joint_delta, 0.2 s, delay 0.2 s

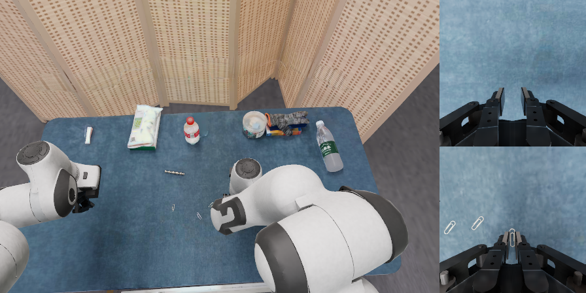R joints 24 7 -6 -160 2 167 -25, 363 -138 46, 1 0 -100, -7 -100 0, 9. L joints 7 -23 12 -161 7 138 54, 343 356 186, 0 0 -100, -100 -6 0, 24. Camera 32 -46 1084, 49 -2 -87, -2 -100 1

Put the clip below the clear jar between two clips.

R556503530551490448538501 L500500500500500500500499
